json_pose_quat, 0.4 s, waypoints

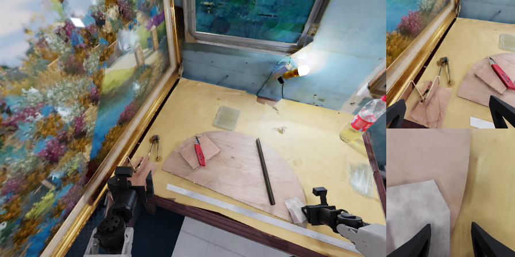R 401 -454 25, 52 3 -85, 7 -100 1, 43. L 451 234 261, 93 -4 -36, -4 -100 2, 90. Base. Camera 157 57 864, 63 -2 -77, -1 -100 2
{"right": {"position": [0.401, -0.454, 0.025], "rotation": [0.006, -0.962, -0.033, -0.270], "gripper": 0.043}, "left": {"position": [0.451, 0.234, 0.261], "rotation": [0.019, 0.823, -0.009, 0.567], "gripper": 0.090}, "base": [0.000, 0.000, 0.000]}

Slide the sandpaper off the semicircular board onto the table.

{"right": {"position": [0.404, -0.451, 0.026], "rotation": [0.008, -0.962, -0.032, -0.272], "gripper": 0.044}, "left": {"gripper": 0.089}}
